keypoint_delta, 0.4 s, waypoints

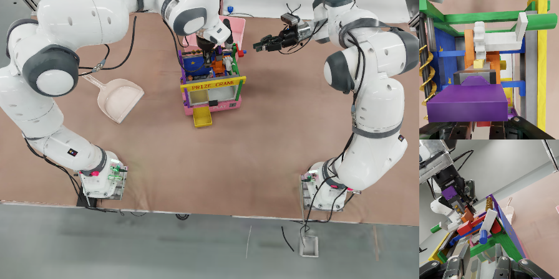R 220 823 722, -96 15 -25, -15 50 86, 35. L -8 804 621, 1 100 -3, 13 -3 -99, 17. Camera 1090, 1 95 32, 100 -1 0

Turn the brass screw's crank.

R463505489500503502501499494 L503500483498500516503499484
